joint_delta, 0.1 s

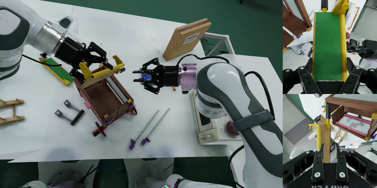R joints -2 -26 16 -131 74 119 37, 451 -67 400, 21 87 -45, -70 -19 -69, 31. L joints -8 -8 -9 -110 -61 94 -16, 440 50 411, -22 -83 -52, 32 -56 76, 73. Camera 150 11 868, 43 -18 -89, -2 -98 19

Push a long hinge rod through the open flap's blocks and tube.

R493484504474444502504501 L500500500500500500500460
